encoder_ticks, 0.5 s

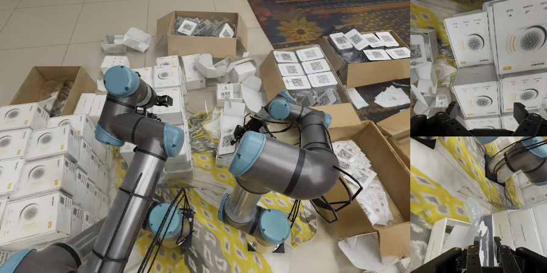R joints 69 -87 115 -80 -62 -38, 372 -69 163, -34 64 -69, 3 74 67, 26. L joints 73 -127 112 -104 -82 -15, 371 260 434, 50 -1 -86, 1 100 -1, 87. Camera -163 41 1074, 53 3 -85, 5 -100 -1
2831,1063,3360,1135,1340,1621,26,2879,598,3322,866,1110,1880,87

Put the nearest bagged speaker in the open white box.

2833,1108,3406,1041,1342,1623,0,2879,598,3322,866,1110,1880,87
